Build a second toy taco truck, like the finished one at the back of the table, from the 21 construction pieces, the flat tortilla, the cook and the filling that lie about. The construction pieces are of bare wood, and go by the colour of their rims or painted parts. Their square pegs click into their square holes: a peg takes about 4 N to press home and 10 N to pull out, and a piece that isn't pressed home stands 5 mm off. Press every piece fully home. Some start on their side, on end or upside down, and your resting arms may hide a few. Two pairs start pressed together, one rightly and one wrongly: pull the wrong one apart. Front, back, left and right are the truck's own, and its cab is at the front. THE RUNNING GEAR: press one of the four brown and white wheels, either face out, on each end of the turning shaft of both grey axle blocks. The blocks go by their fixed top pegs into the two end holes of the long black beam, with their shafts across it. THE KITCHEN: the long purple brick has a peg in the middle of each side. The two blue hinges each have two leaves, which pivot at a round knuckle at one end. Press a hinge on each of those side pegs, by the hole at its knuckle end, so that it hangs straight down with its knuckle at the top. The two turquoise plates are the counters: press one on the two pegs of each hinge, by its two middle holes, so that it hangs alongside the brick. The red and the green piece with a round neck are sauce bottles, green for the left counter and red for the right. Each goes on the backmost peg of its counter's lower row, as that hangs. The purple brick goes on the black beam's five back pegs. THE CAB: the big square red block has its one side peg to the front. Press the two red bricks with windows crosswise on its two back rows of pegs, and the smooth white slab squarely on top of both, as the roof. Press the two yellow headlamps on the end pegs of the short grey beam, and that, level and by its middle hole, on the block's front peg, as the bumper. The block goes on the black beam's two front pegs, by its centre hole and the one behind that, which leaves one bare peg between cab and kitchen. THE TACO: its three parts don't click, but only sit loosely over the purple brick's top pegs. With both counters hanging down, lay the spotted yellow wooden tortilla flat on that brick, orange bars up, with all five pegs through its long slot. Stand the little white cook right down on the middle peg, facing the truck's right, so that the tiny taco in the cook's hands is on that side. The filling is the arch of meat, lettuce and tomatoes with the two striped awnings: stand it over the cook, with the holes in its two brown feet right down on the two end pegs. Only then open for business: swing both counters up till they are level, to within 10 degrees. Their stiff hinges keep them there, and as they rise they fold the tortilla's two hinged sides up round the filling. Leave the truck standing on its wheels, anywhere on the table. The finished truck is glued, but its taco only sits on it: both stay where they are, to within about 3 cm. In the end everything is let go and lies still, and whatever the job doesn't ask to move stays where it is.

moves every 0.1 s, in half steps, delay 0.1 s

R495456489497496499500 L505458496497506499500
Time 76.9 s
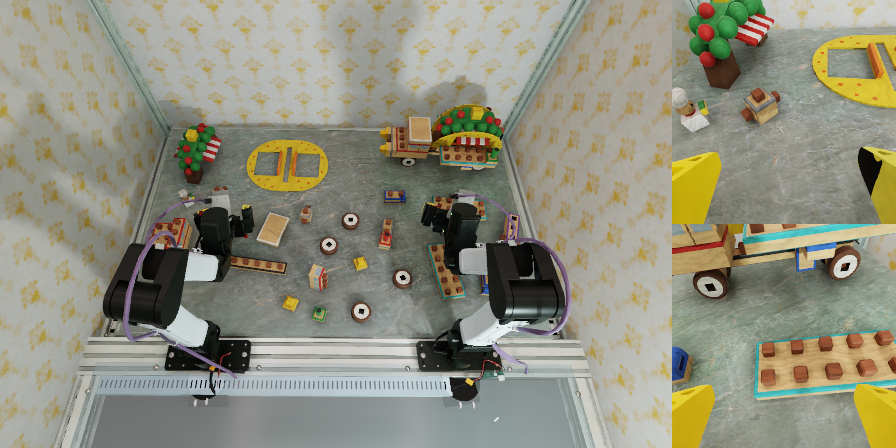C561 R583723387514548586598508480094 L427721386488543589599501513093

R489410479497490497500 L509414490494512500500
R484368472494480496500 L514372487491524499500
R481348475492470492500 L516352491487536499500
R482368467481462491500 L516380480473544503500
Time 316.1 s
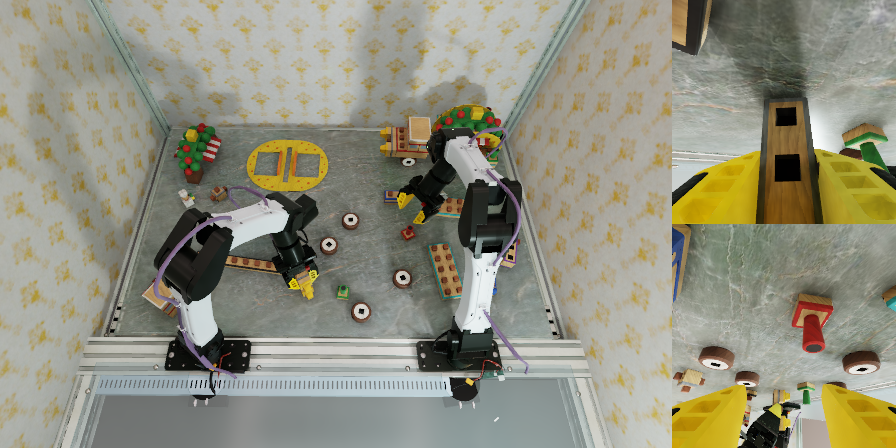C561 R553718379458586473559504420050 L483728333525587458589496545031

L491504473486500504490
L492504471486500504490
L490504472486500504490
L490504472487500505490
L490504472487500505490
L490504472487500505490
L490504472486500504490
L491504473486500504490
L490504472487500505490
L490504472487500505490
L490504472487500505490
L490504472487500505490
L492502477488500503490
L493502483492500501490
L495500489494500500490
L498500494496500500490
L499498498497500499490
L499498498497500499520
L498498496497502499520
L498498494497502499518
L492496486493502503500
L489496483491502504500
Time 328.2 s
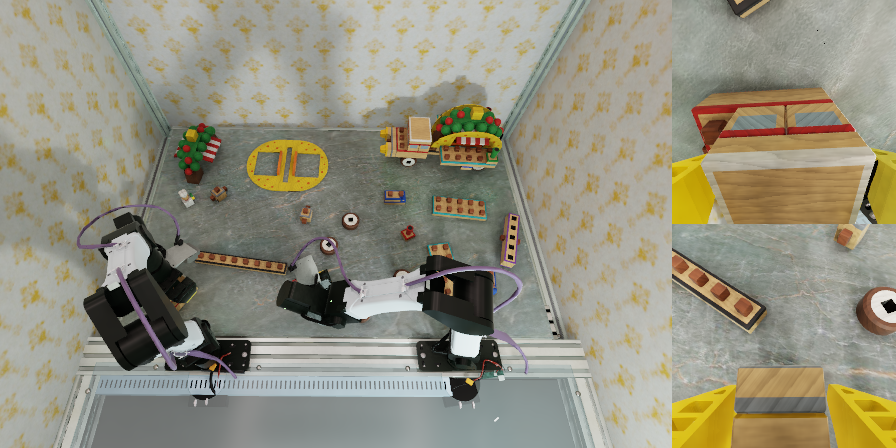C561 R482726335470572562590500543057 L399726332502600498584497446089

R499498503500502500460 L500500500500500500460
R499498503500502500460 L502500499500500500460
R499498503500502500462 L502500499500500500460
R501498502500502500471 L500500500500500500460
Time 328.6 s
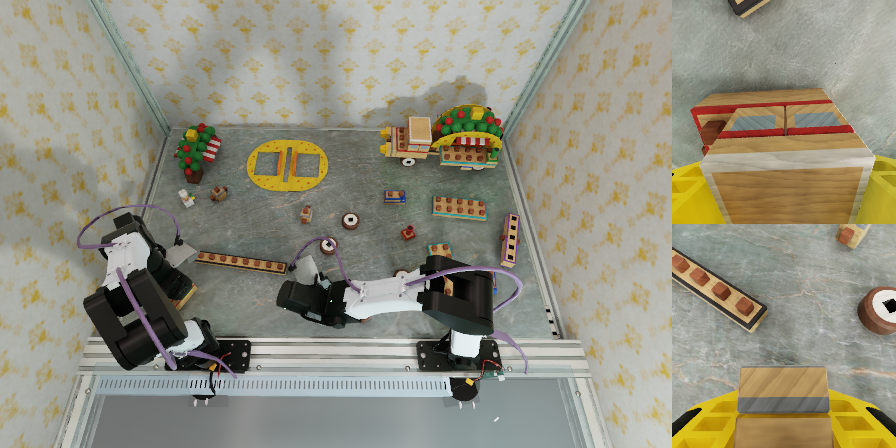C561 R482726335470572562590500544031 L399727332502600498584497446063

R501498502500502500471 L500500500500500500460
R501498502500502500471 L500500500500500500460
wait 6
R500482500 L500478500
R500466500 L500454500
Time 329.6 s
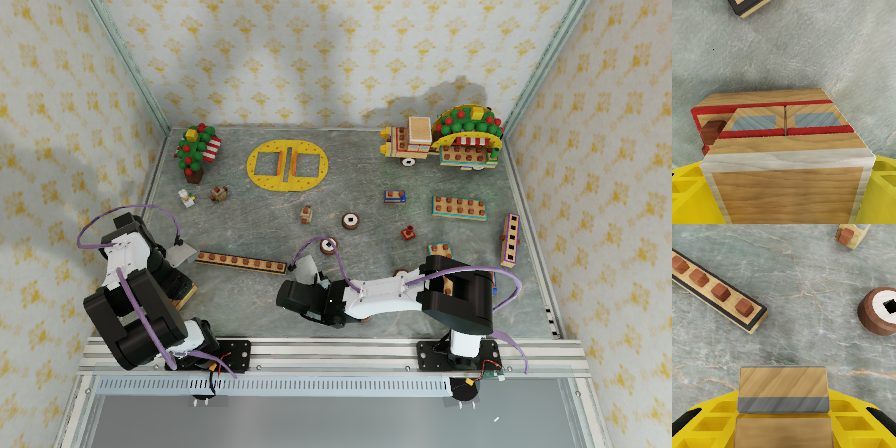C561 R482726335470573562590500543031 L399727332502600498584497446063

R500452500 L500432500
R502442499 L499414503
R504448500515508509490 L497412514508488494490
R503452501526514520490 L499416522514474487490
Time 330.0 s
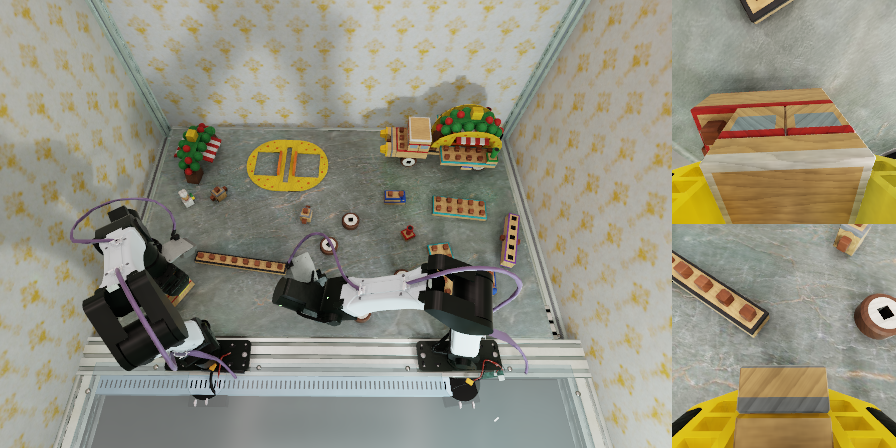C561 R481723335472573562590498543031 L398720333501600498585498447063

R502460504537522526490 L507422532517464480490
R496466502543524530490 L518426542521458474490
R493468503545526535490 L536430550523458466490
R491474508548528536490 L545434555523456462490
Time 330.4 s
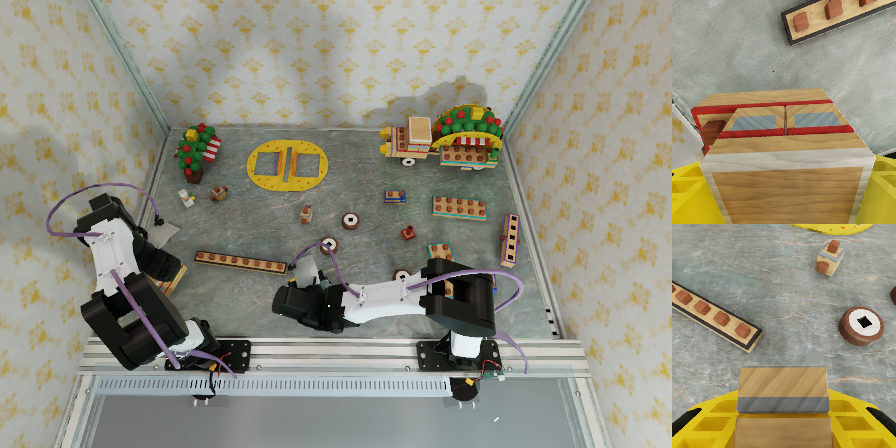C561 R482719336473562574594499535031 L396711338505600507592498461063

R495486509547530534490 L557434558521456457490
R497486508546530533490 L566436563520458455490
R498482505547530534490 L577438565517460454490
R500478504548530536490 L586438566516460450490
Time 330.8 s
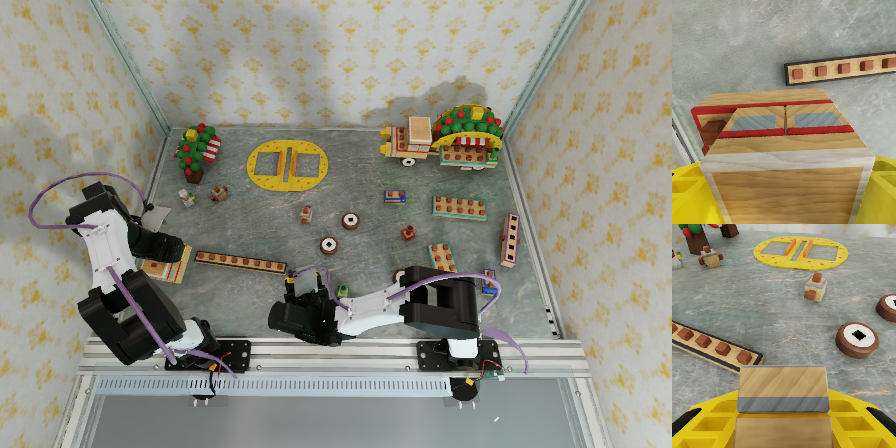C561 R480719337477542588597504523031 L401704346517597518597486482063

R503478501548530536490 L592440563512462447490
R504478500548530536490 L594442562512462445490
R508474499543526530490 L597444561509464444490
R511472495535522526490 L598442563508464442490
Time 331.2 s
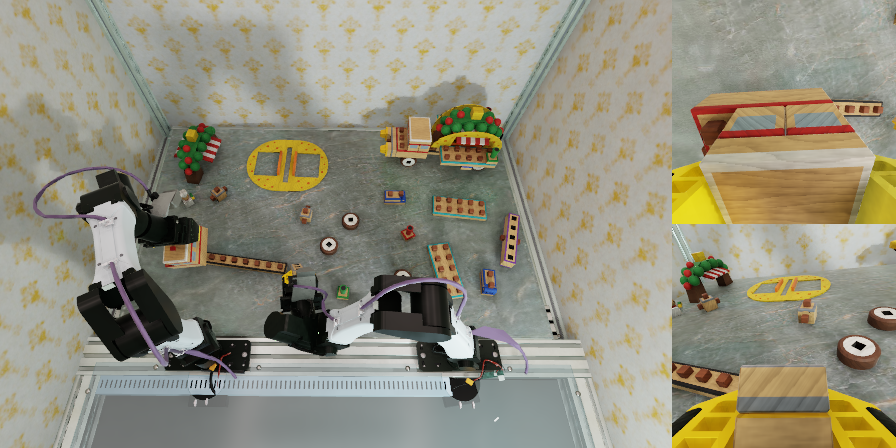C561 R478720339485519597598514513031 L412700353532592524595468499063

R512468493529520522490 L599442565508466442490
R511468491526518521490 L598440567508468442490
R514466496518512516490 L602442566507470440490
R512456503510506513490 L602444561504472438490
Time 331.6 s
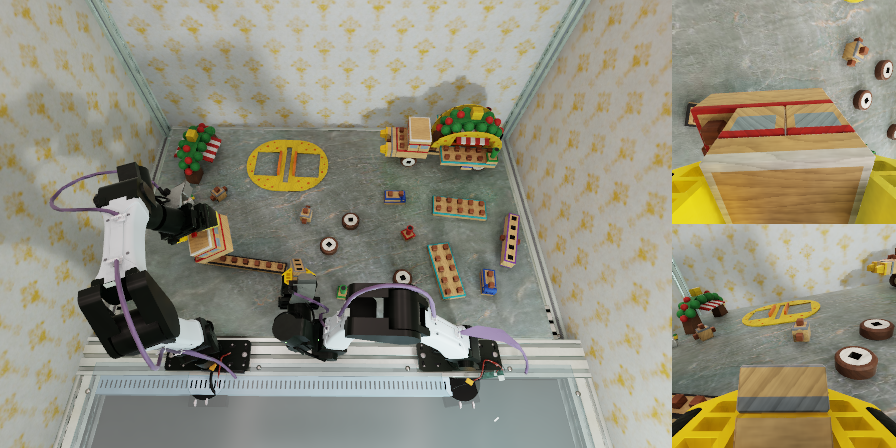C561 R479720340493504600598519506031 L425697359546584527584449517063

R509442511506502515490 L605448553500476437490
R507444517505500511490 L606454546494478435490
R506452515504498509490 L608456539490482435490
R504456509501498508490 L606454535488486436490
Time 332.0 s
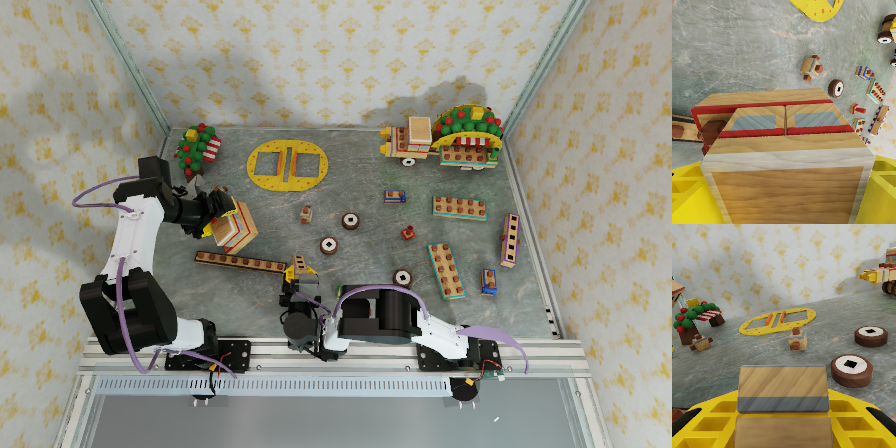C561 R480717342496501600598521504031 L438695364560574530567433531063

R500460500501496508490 L604454530487490434490
R498462496501494508490 L604452525485492435490
R498470496502494506490 L602454520482496436490
R498474496502494504490 L602452515482498436490
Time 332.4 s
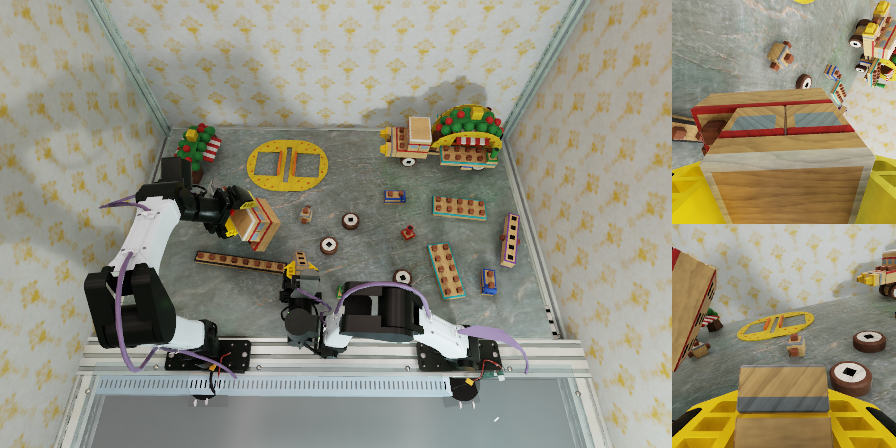C561 R480715343497500600597523502031 L451695366573563527547425547063

R500476496502494504490 L597454509480502437490
R498482496502494504490 L595456503478504438490
R497492497 L570452505488508451490
R497500497 L564454501489510455490
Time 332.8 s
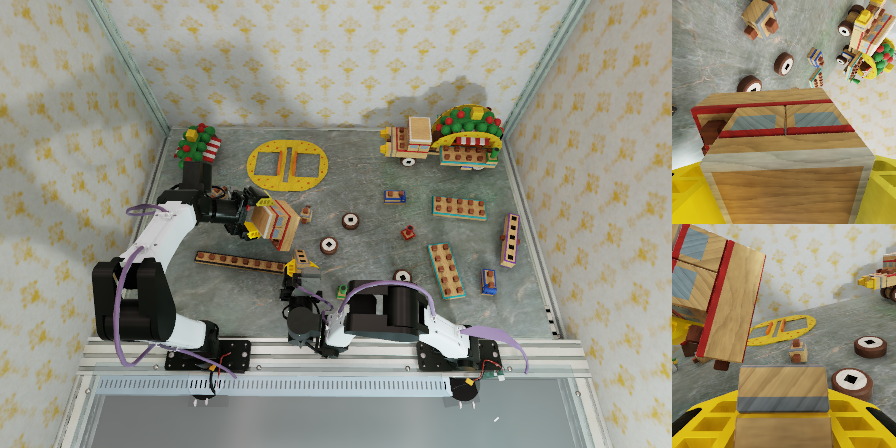C561 R481712343496500600597525504031 L463697366583551521529427562063

R498504496 L558456497492512456490
R499504498 L559462490490514456490
L549460492495514463490
R500504500 L538458493499514466490
